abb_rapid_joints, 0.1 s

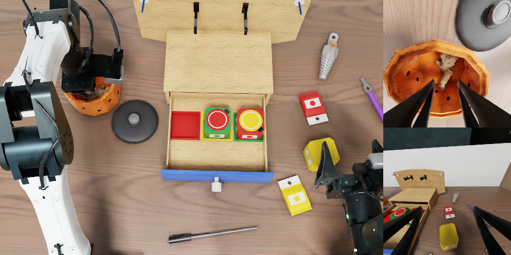R joints -2 1 1 -5 -6 1, 242 -245 193, 100 5 -7, 5 -100 -3, 91. L joints 5 131 105 -64 0 92, 437 297 57, 0 0 -100, -100 -7 0, 42. Camera 11 34 915, 35 2 -94, 1 -100 -2
T_ROB_R: MoveAbsJ [-2.4,0.8,1.1,-4.6,-6.3,1.0], vmax, fine, tool0;
T_ROB_R: g_MoveTo 91.0;
T_ROB_L: MoveAbsJ [4.8,131.1,104.8,-63.8,-0.1,92.3], vmax, fine, tool0;
T_ROB_L: g_MoveTo 42.1;

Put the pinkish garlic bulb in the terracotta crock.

T_ROB_L: MoveAbsJ [4.7,128.9,108.3,-68.0,0.1,92.1], vmax, fine, tool0;
T_ROB_L: g_MoveTo 43.2;
